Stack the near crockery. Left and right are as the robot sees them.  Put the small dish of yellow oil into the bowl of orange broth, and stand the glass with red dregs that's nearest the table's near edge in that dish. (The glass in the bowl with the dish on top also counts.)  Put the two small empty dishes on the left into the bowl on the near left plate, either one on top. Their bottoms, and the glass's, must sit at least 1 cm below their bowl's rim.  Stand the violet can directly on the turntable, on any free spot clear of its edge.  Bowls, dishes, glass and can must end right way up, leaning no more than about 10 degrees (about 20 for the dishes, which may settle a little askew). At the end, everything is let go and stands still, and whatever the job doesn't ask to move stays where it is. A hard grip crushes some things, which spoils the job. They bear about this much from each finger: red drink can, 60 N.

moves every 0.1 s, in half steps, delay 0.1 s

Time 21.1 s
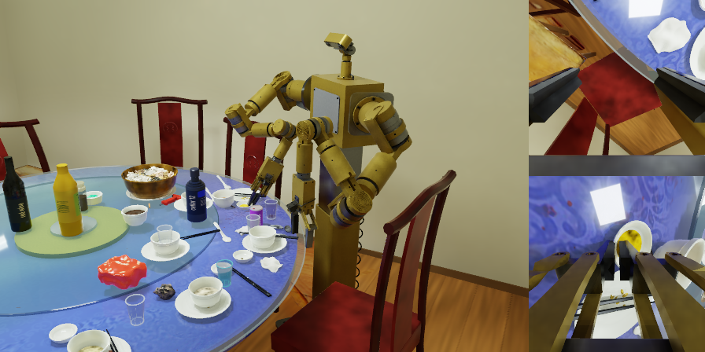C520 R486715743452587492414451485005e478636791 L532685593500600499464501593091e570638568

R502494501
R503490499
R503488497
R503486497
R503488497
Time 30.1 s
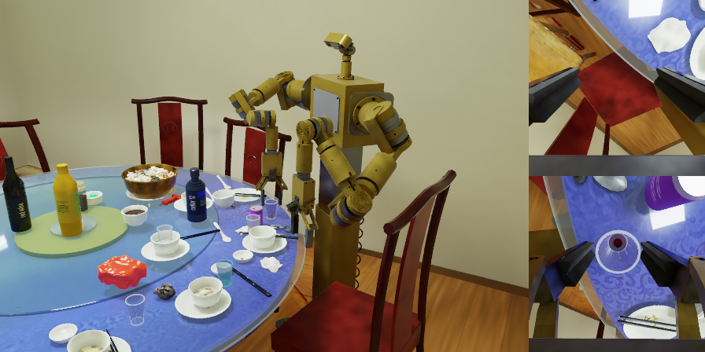C520 R509703714500600500400500492059e485617775 L532685593500600499464501593091e570638568

R500500500500500500484
R500500500500500500484
R500500500500500500484
R500500500500500500492
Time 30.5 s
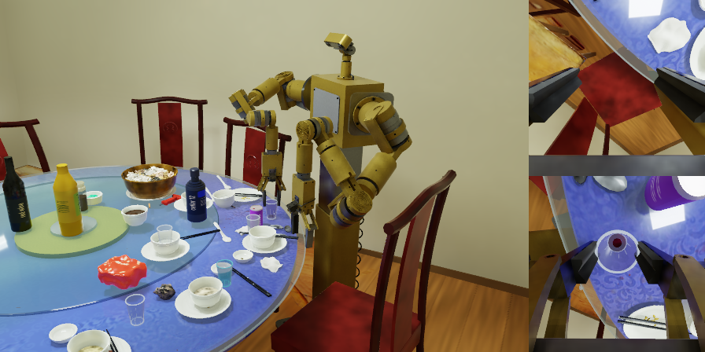C520 R509703714500600500400500492048e485617775 L532685593500600499464501593091e570638568

R500500500500500500492
R500486500500500500492
R500472500
R498458499
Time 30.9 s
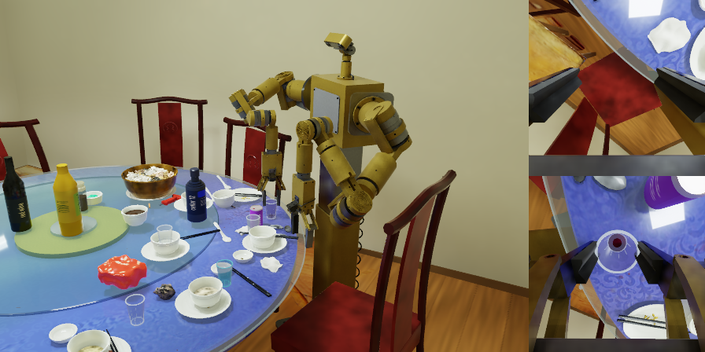C520 R509702714500600500400500492048e484616775 L532685593500600499464501593091e570638568

R498448499
R486438503
R478432509
R473438511
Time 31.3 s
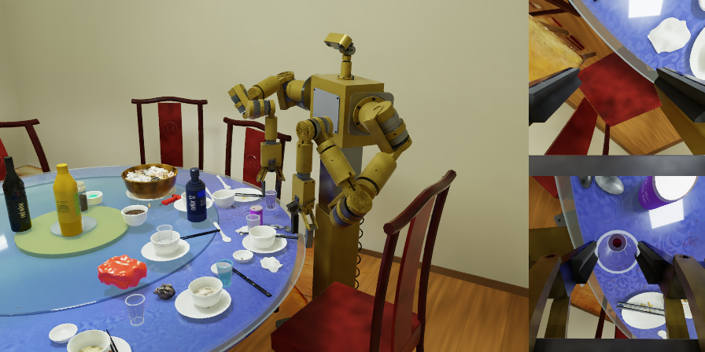C520 R509692715500600501400500492048e483611775 L532685593500600499464501593091e570638568

R473446511
R483470507
R493490502
hold
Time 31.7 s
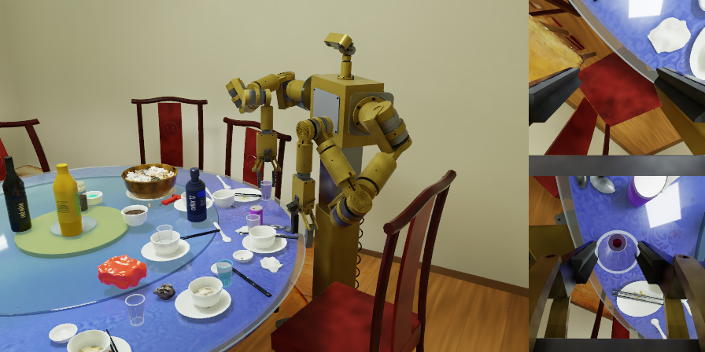C520 R504682717500600500400500492048e480606776 L532685593500600499464501593091e570638568

hold
hold
R486500503e490502509
R446502519e466504528
R402502543e439506557
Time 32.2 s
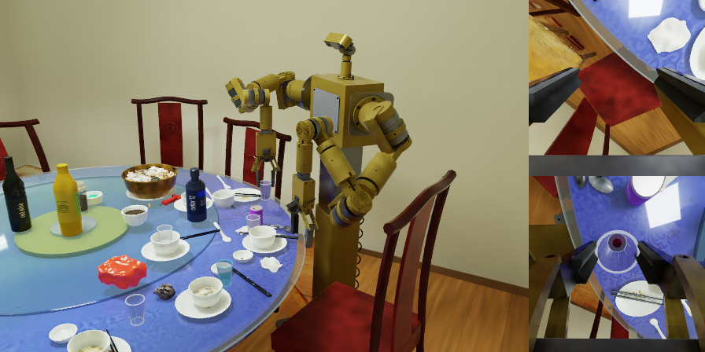C520 R502682718500600500400500492048e478606779 L532685593500600499464501593091e570638568

R366502567e419506584
R346502587e414506603
R347502600e419504613
R364500600e435502611
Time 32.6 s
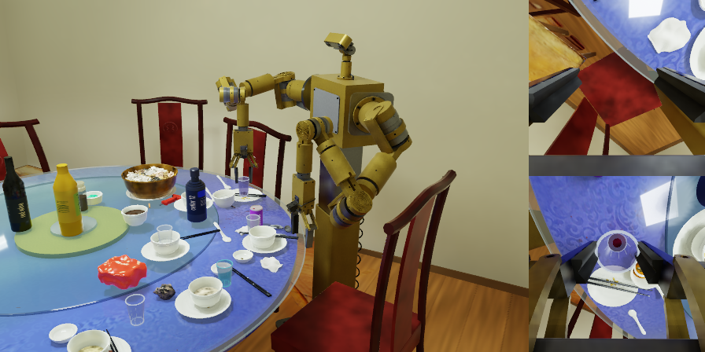C520 R476682732500600500400500490048e464606794 L532685593500600499464501593091e570638568

R394498588e452500593
R434498559e472500560
R472498526e488500528
R494500506
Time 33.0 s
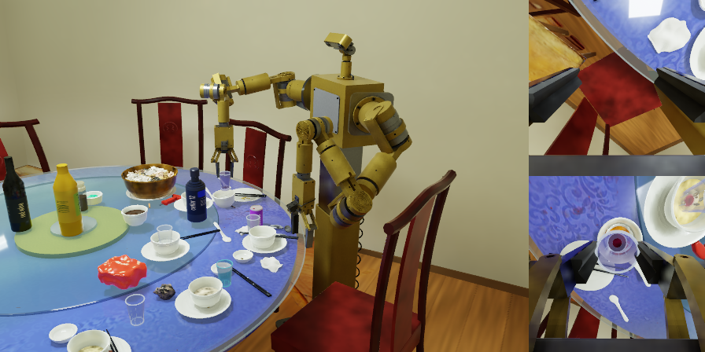C520 R457682747500600500400500492048e455607810 L532685593500600499464501593091e570638568

hold
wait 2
R500510500
R500522500
R500526500
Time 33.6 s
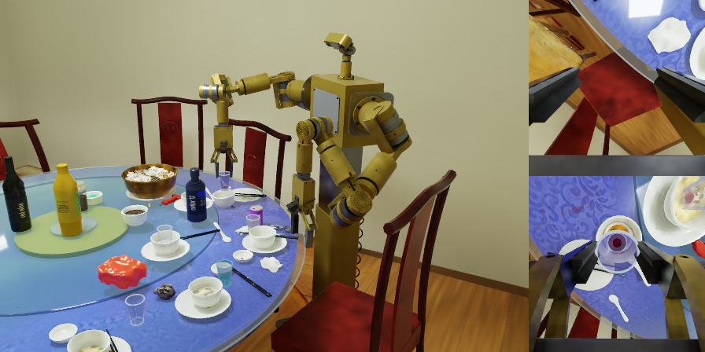C520 R457683747500600500400500492048e455607811 L532685593500600499464501593091e570638568

R500526500
R502526501
R502528501500498500490
R500528500
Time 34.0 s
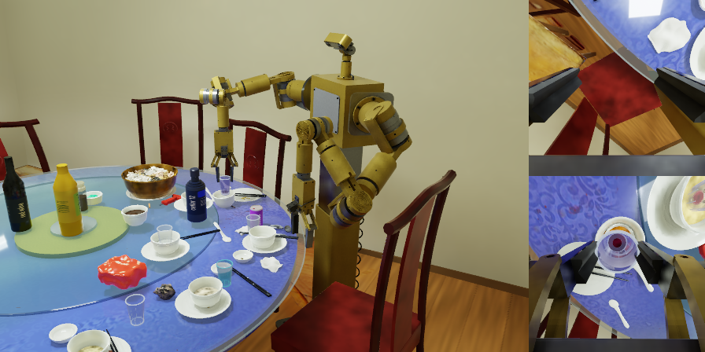C520 R458688746500600500400500492048e455610811 L532685593500600499464501593091e570638568

R499526502
R501526503
R502526501
R502526501
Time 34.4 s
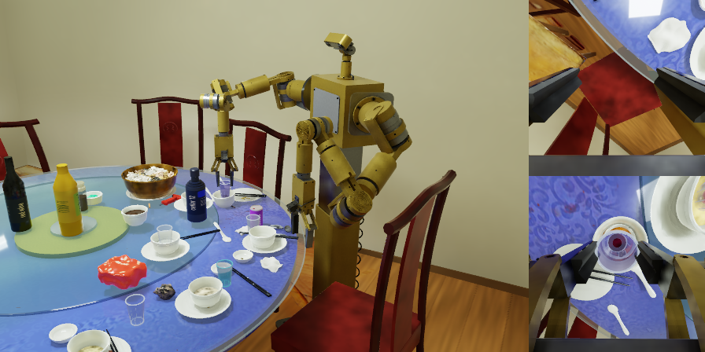C520 R458693746500600500400500491048e455613812 L532685593500600499464501593091e570638568

R500524500
R499518502
R501514503
R500506500501500498523
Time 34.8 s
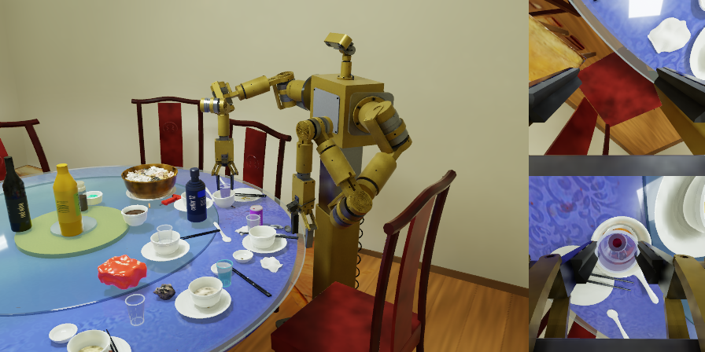C520 R458697746500600499400500491048e456615812 L532685593500600499464501593091e570638568

R500502500501500498523
R500500500500500500518
hold
hold
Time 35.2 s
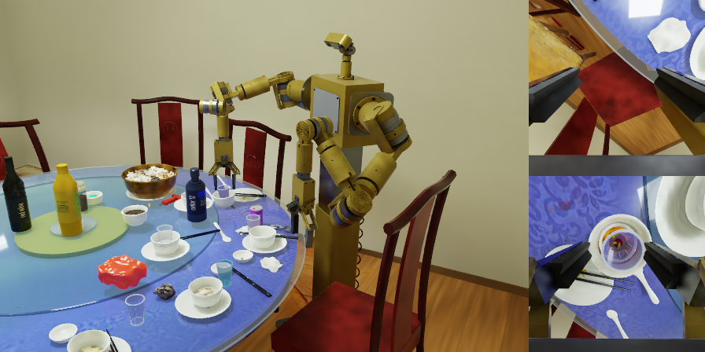C520 R457698746500600500400500491069e456615812 L532685593500600499464501593091e570638568

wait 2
R500476500
R500452500
R496426518499500502509
R495412537499500502509
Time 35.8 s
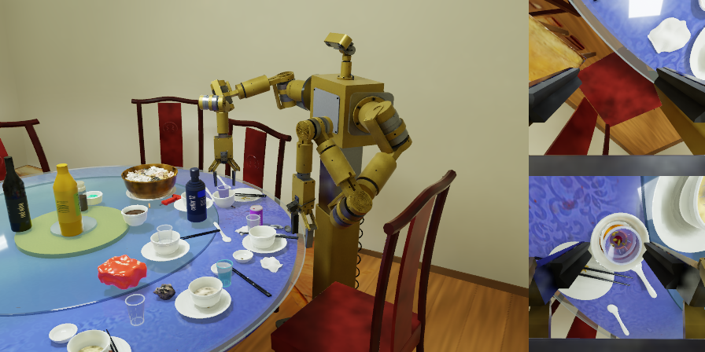C520 R458692748501600501400501491070e455612813 L532685593500600499464501593091e570638568

R489410554497500501520
R490414564497502501515
R489428562499502502510
R489438554
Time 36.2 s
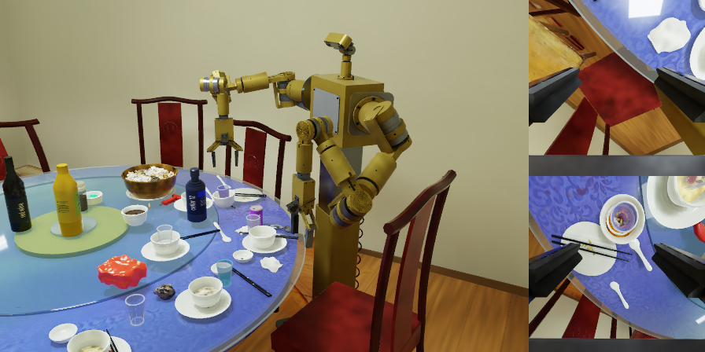C520 R457674759501600500400501491089e452604820 L532685593500600499464501593091e570638568

R492466529
R494488506
hold
hold
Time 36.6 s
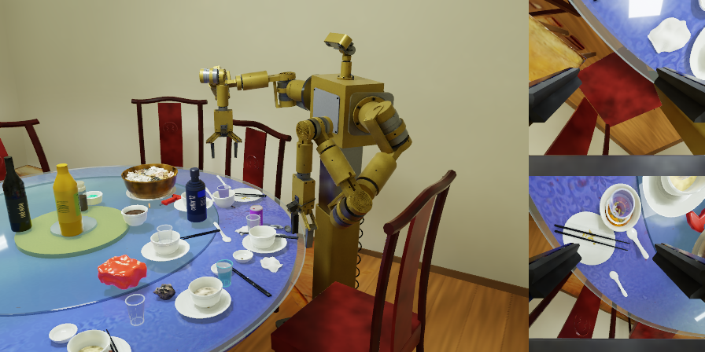C520 R456668764500600500400500491090e450601824 L532685593500600499464501593091e570638568

L492504510504498501500e501504503
L470518536515494505500e504514506
L440532566526488509500e509526512
L417542583534482512500e510536519
L400546583538478513500e515542522
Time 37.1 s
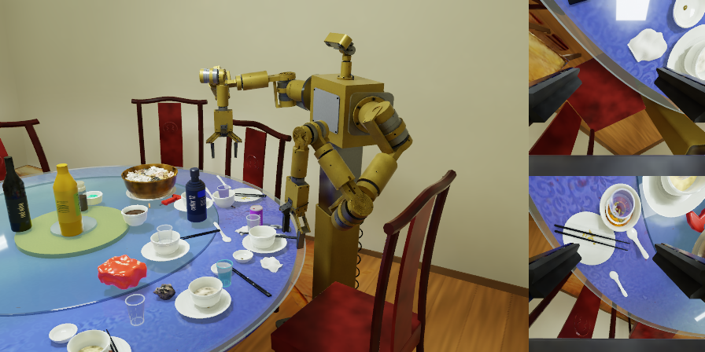C520 R456668764500600500400500491090e450601824 L522689602493599512458486590091e571641569

L392548570537476515500e521546524
L393548549533474516500e525546524
L407548528524476515500e526540522
L432542512517480511500e521532518
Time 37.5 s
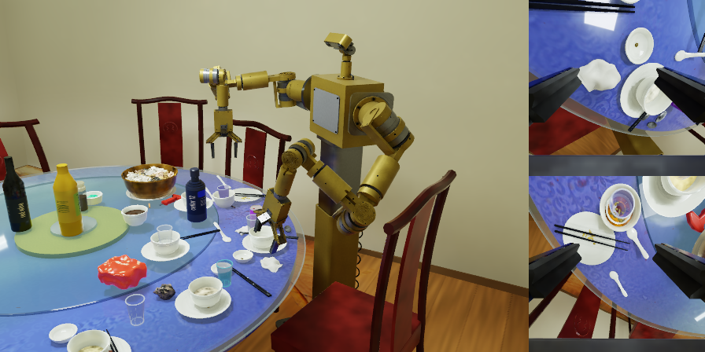C520 R456668764500600500400500491090e450601824 L498697615476591533447459574091e575649573

L463528504511488506500e515520512
L487512502504496501500e507508505
L499504502
hold
